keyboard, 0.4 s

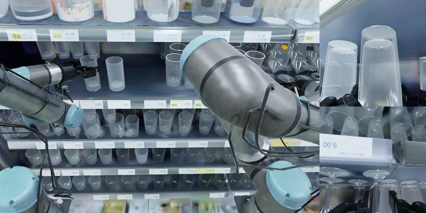R 508 496 780, -16 43 89, -98 0 -18, 36. L -275 456 837, 53 26 81, -84 0 55, 70. Camera 557, 1 62 78, 100 -2 0

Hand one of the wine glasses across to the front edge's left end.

R> a7 f21 w42 L> a5 r1 s7 z18
